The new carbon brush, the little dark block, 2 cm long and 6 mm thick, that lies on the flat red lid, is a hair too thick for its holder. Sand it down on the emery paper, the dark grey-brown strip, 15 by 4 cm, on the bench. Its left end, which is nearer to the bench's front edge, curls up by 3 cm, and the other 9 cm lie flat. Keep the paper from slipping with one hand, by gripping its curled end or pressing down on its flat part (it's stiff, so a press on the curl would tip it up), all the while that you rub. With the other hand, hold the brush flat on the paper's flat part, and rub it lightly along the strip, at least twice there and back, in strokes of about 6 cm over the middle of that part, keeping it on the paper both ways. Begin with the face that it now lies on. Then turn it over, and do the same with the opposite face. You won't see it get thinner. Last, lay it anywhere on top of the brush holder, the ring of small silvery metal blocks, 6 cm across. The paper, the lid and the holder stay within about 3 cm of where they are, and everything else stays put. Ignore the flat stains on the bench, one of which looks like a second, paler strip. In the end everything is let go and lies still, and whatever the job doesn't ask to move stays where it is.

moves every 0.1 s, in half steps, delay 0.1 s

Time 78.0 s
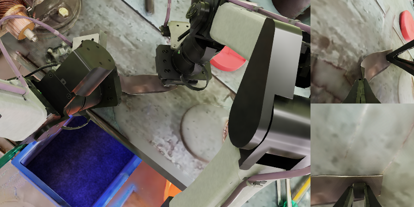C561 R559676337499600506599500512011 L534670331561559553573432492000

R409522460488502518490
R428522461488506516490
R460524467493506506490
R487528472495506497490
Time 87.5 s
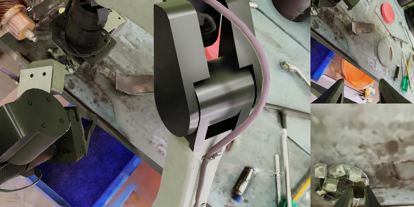C561 R513673340500600500579500439011 L516644300561559553573432492038

R503504495
R501500498
R501500498498500499518
R501500498499500498518
R500500500500500500515
hold
R499496502
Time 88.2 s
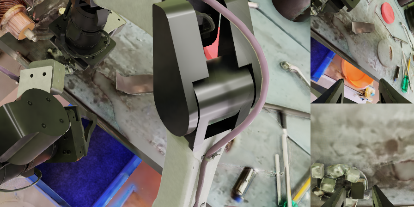C561 R513674339500600499579499439028 L516644300561559553573432492038

R499496504
R499484504
R499472504
R504448501
R507422502
R509398504
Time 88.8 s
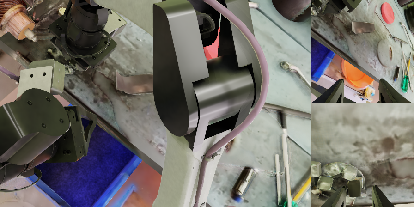C561 R514673338501600497579497439028 L516644300561559553573432492038

R512380505507500502500
R511400503507500502500
R510432499
R514462496
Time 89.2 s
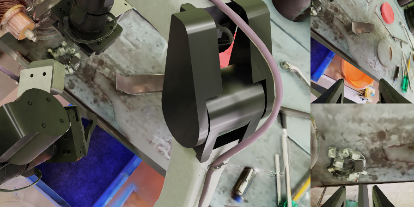C561 R513662339500600499579499439028 L516644300561559553573432492038

R512472499
R509472504
R508472506
R506474507
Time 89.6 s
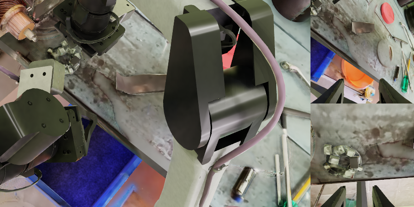C561 R514661338501600497579497439028 L516644300561559553573432492038

R502476508507498502500
R500484506
R499494504
hold
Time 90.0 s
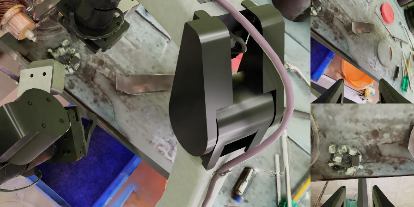C561 R515657339500600500580500439028 L516644300561559553573432492038

hold
hold
hold
hold
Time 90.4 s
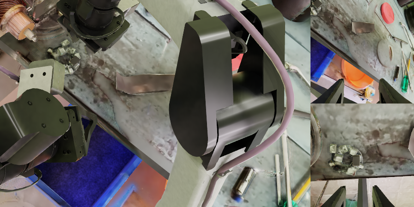C561 R515657339500600500580500440028 L516644300561559553573432492038

hold
hold
hold
hold
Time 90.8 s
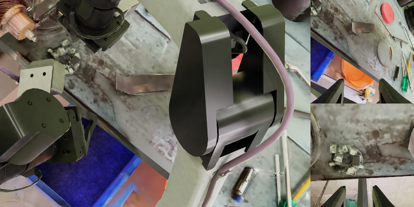C561 R515657339500600500580500440028 L516644300561559553573432492038

hold
hold
hold
hold
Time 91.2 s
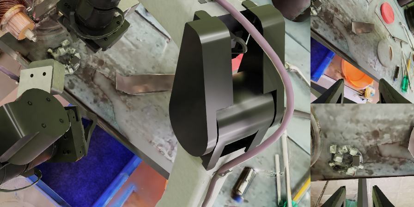C561 R515657339500600500580500440028 L516644300561559553573432492038

done
